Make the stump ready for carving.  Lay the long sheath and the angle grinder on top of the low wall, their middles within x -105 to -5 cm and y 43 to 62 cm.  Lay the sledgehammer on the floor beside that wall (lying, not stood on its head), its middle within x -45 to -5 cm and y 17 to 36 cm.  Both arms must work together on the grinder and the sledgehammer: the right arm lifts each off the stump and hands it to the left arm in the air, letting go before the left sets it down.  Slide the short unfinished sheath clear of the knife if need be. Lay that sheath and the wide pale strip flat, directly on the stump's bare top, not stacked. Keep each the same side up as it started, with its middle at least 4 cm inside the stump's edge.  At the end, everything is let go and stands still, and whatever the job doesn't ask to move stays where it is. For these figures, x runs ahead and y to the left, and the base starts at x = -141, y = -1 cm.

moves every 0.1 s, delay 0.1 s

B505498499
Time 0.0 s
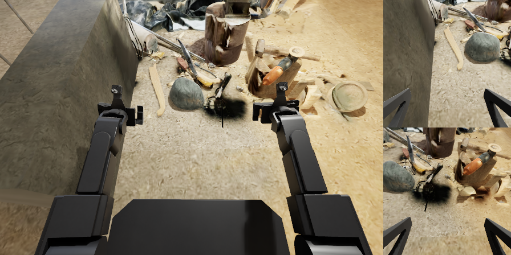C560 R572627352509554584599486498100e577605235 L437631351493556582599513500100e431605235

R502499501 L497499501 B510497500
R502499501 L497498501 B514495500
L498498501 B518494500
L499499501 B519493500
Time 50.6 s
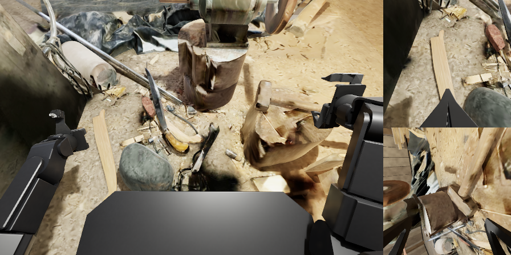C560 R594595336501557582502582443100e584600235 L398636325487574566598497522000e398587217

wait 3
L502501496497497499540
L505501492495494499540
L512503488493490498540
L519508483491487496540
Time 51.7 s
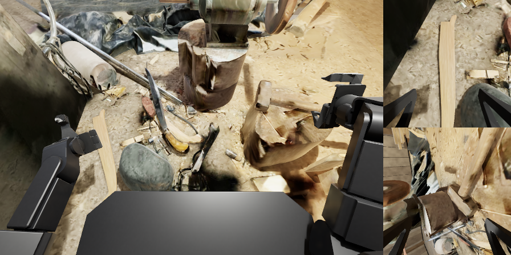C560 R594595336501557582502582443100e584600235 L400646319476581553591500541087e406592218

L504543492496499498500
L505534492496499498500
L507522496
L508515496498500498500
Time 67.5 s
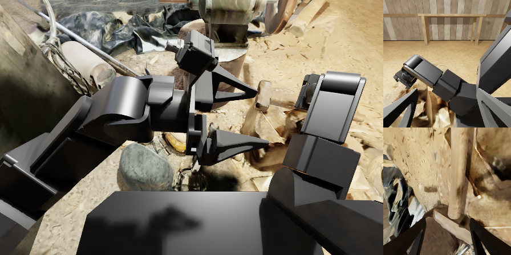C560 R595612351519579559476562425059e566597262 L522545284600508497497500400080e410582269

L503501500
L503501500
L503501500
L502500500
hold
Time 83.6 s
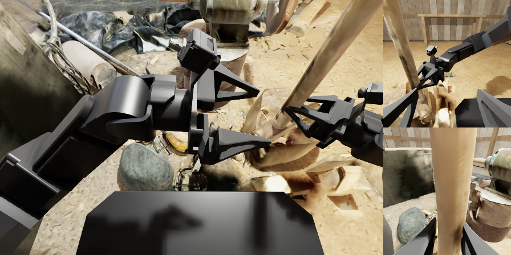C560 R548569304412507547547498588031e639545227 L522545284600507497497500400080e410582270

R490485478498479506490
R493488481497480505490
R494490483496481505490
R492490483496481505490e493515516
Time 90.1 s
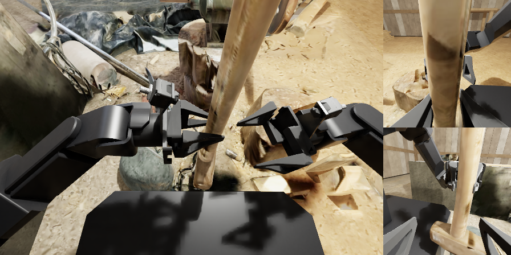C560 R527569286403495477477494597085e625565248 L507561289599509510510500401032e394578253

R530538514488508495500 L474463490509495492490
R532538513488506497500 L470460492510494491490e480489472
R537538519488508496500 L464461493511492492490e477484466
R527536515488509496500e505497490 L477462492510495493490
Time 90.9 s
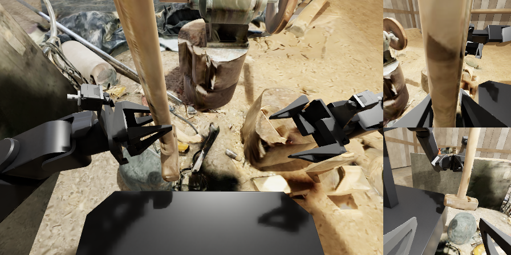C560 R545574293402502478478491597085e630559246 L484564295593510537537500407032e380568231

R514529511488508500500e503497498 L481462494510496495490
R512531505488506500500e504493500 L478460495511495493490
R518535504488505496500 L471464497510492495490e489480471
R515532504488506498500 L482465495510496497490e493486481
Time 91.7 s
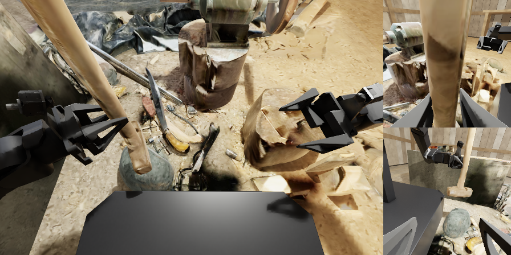C560 R550574296402502480480490597085e633552249 L461566301580509560560500420032e374557213

R505530500488506499500 L484464502511496498490
R505527500490505499500e501496501 L481461503512494496490
R503519501493504500500e502492504 L475462504511492498490
R504511498496501498500 L484462504511495498490
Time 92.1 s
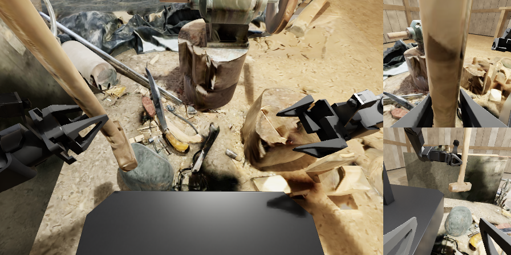C560 R549581295402500482482500598085e633552248 L449568303571511570570500429032e372553207

R507500505 L483461506512495498490e501496490
R504500504 L482458507512495497490
R502501502 L476458509512492498490
Re503488506 L486459507512495498490
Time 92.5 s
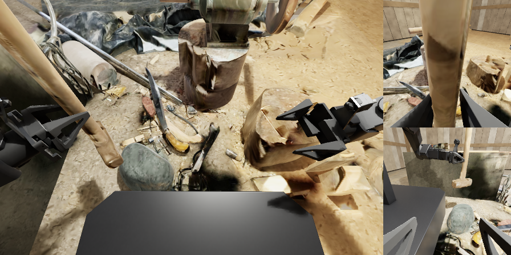C560 R551581296401501485485499599085e633550249 L438570306561513578579501438032e373551201

Re503488507 L484461507512495498490
R501501497 L482462506513493498490
R499499498 L477462508513491499490e507506487
R498500499 L473466508512490500490
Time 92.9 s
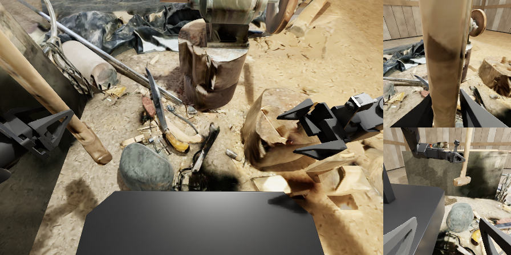C560 R551581297401502485485500599085e634548250 L426573308549513586587500450032e375552196

R498500499 L472467506512489500490
R498500498 L478466504512491501490
Re501493505 L481468502512491500490
Re502492505 L483468500513490501490
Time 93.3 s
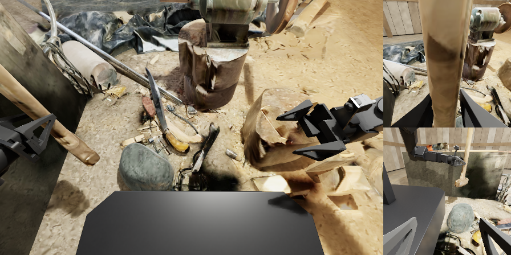C560 R551582297401500485485500599085e634547250 L412579308531516594595500468032e380555189

L486466501513492501490
L486469499512492501490
L486471497512491502490e517512486
L488471497513491502490e518514486
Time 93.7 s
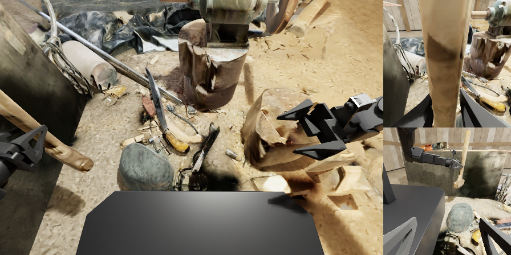C560 R551581297401501485485500599085e634546251 L403587303514518597599500485032e387559182

L490474495512491501490
L492475494512492502490
L493476493511492502490
L499467501511497502490
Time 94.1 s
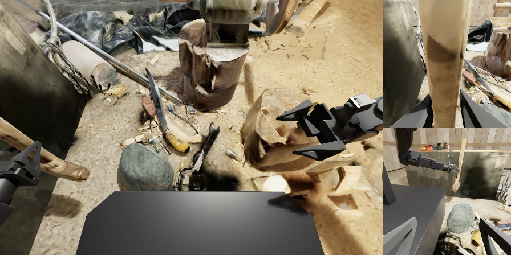C560 R551581296401501485485500599085e634546251 L396597296496520598600499504032e395564175

Re501494504 L500468501512497503490
Re501494504 L498469500513495504490
L495475496512493503490
L498472502511497503490
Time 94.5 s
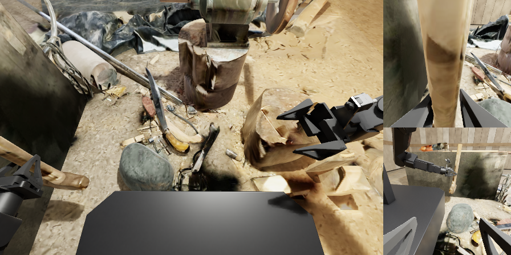C560 R551581297401501485485500599085e635544252 L392606288484522596599499517032e403567170

L496474501510496503490
L493473501511495504490
L491475498512493504490
L494470505511496504490e511506497
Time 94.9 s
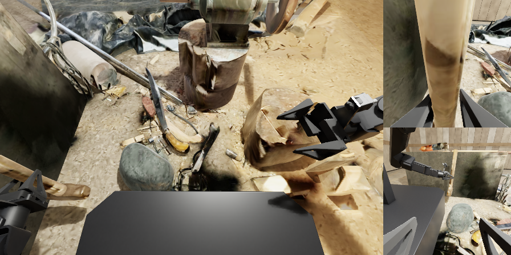C560 R551581297401501485485500599085e635544252 L389613282474523594596499527032e409569167

L493474506510497504490
L491477508512497505490
L489477510512496506490
L492485516511498505490
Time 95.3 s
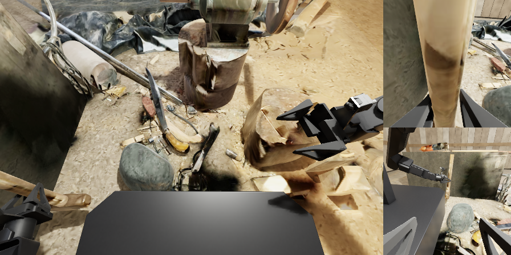C560 R551581296401501485485500599085e635544252 L386625274464526590593499537032e415573167

L495489521512501505490
L495485526512503505490
L495479528512503505490
L493473527512502505490
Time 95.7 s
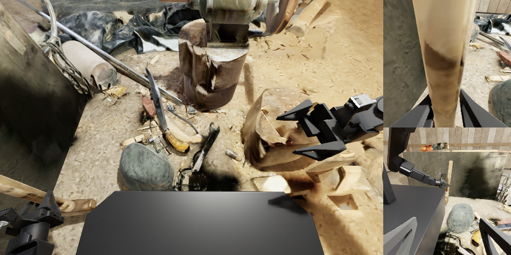C560 R551581296401501485485500599085e635544252 L387636273464527589593499538032e417576169

L491472527512502505490
L494474523511503505490
L497477519509503504490
L496470520509502504490
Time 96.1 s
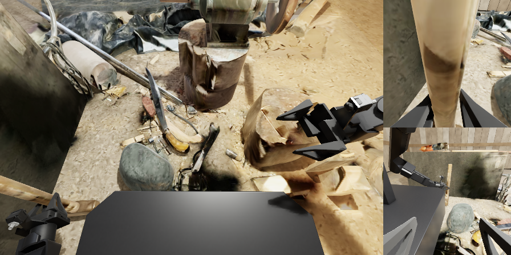C560 R551581296401501485485500599085e635544252 L387641273464527589593499538032e417578171

Re501495503 L497476517507502503490
Re501495503 L499481513506502502490
L499485511505501502490
L500488509504501501490
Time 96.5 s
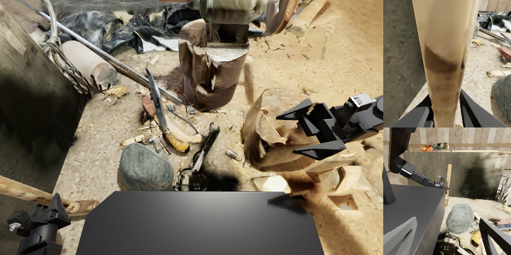C560 R551581297401501485485500599085e635543253 L387641273464526590593500537032e417578171

L499489508503501501490
L499490507
L499492506502501500490
L499495504
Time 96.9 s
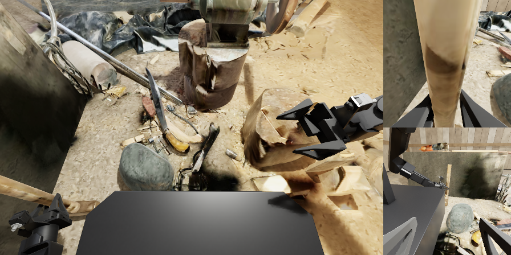C560 R551581297401501485485500599085e635543253 L388641273464526590593500537032e417579171

L499496503501501500490
L499498502
L499496503
L498495503
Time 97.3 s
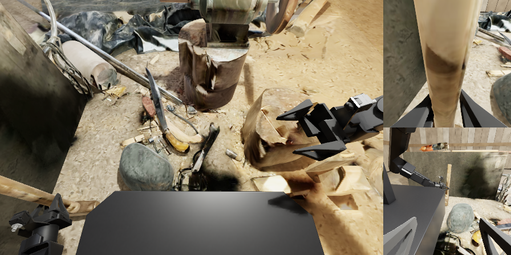C560 R551581296401501485485500599085e635543253 L388641272464526590593500537032e417579171

L498495504
L498495504
L498495504
L498495504
L499495503
L500496503
L500498502
L500498501
L500498501
hold
L501499501
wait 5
L499500510497500500490
L498500520493500501490
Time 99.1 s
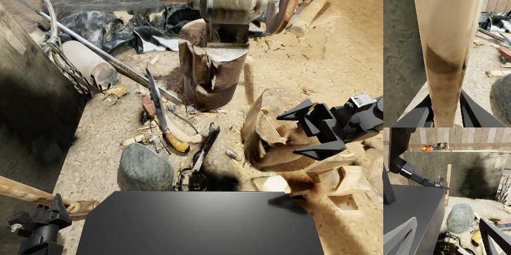C560 R551581296401501485485500599085e635543253 L388641273464527589593500537032e416579173

L496502535490501502490
L495504543489501503490
L496507548488502504490
L496512546488502503490
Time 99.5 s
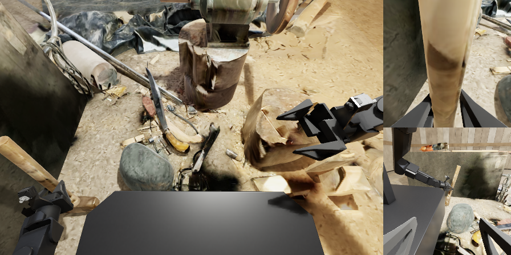C560 R551581296401501485485500599085e635543253 L386643290465544583593510534032e412584184

L496517544488502503490
L495521543488502503490
L495527539488502503490
L493531535488502503490
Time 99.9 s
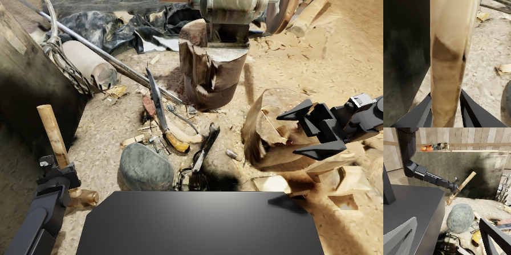C560 R551581296401501485485500599085e635543253 L386651306467556576594518528032e407589201

L493536531488502502490
L493540527487503502490
L494543521488503502490
L494545517489503502490
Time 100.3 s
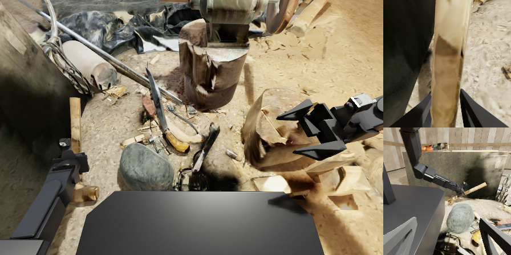C560 R551581296401501485485500599085e635543253 L385663319471566570596523518033e405591220

L494546511489502502490
L494545507490502502490
L494539500492501501490
L495534496492500501490
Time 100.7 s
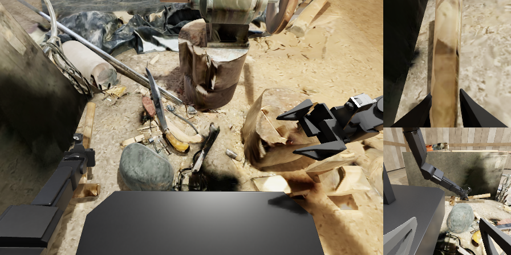C560 R551581296401501485485500599085e635543253 L383674325473571566596526511032e405591233

L498530493494500501490
L500527492494500501490
L501519491495500501490
L501513491497499500490
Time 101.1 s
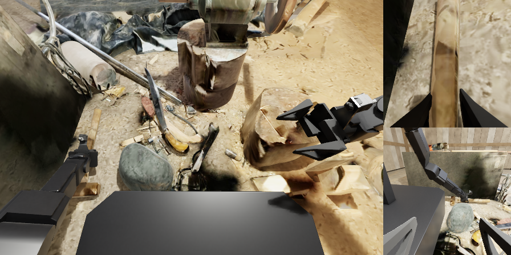C560 R551581296401501485485500599085e635543253 L382681326474573563596527509032e406591241

L502509491
L501510491
L502509491
L501509491
